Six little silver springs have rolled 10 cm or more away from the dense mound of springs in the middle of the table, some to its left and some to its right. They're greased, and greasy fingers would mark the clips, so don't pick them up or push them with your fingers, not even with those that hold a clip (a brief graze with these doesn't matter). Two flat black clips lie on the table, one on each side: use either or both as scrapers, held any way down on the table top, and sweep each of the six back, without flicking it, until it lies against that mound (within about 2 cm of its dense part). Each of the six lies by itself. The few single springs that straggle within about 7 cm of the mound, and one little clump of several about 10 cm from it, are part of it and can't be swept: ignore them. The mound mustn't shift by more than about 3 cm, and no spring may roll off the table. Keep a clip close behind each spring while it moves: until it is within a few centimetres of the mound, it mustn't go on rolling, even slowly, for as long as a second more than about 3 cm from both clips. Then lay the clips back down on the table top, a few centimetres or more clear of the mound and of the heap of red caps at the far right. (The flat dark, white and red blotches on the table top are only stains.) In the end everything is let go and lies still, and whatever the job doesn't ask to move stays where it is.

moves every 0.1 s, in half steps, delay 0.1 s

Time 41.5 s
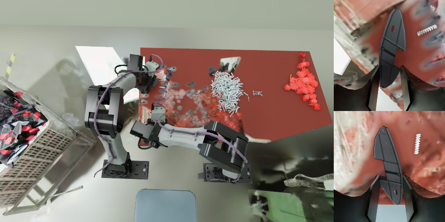C569 R490714305500586551600500502036 L472710365530585542582499442033

R557486516490494505490
R562486520490494505490
R564486521492494505490
R564486523492494507490
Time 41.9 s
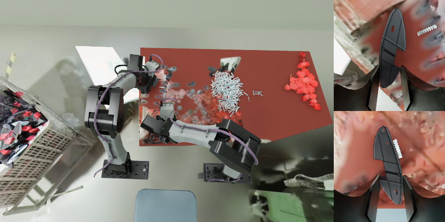C569 R501714308501587549600498501036 L472710365530585542582499442033

R564486523492492507490 L502512504494508502490
R562486524495492508490 L505522508490516507490
R558486524495490508490 L504522506490514507490
R556486524497490508490 L503518492490510505490
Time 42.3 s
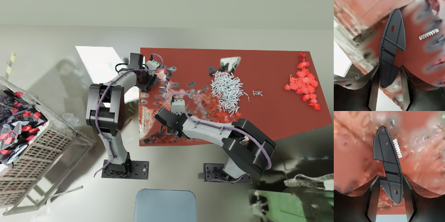C569 R513714313502588547600497500036 L473711368531586541580500440033

R556484526497490508490 L503510482490506503490
R556484528499490510490 L503508482490504501490
R556486528499490510490 L507508479492502501490
R554486530501488510490 L511506479494502498490
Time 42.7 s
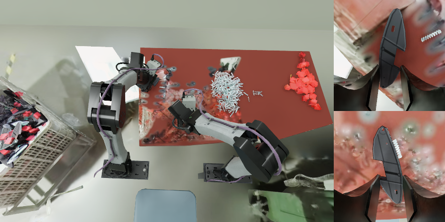C569 R525714317503589546600497499036 L473712369531586540578501438033

R552486530501488510490 L518502475494502500490
R550484530501490510490 L528500470
R550484530503492510490 L537496461
R550484530503492510490 L551492454
